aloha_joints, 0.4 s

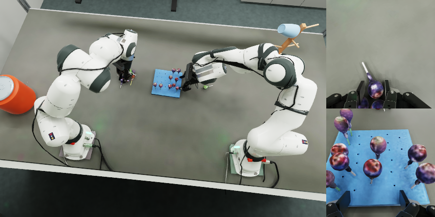R joints -3 42 45 -122 86 174 -142, 430 -83 21, 5 67 -74, 100 -7 1, 84. L joints -57 40 34 -108 -21 107 -153, 413 321 18, -50 24 -83, 58 81 -11, 39. Camera -200 -5 1206, 34 2 -94, 9 -100 2
[-1.002, 0.707, 0.594, -1.890, -0.370, 1.860, -2.676, 0.43, -0.048, 0.726, 0.792, -2.128, 1.499, 3.042, -2.471, 0.94]

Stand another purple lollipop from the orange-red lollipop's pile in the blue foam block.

[-1.020, 0.720, 0.613, -1.893, -0.379, 1.863, -2.669, 0.44, -0.036, 0.776, 0.775, -2.102, 1.502, 3.051, -2.504, 0.95]
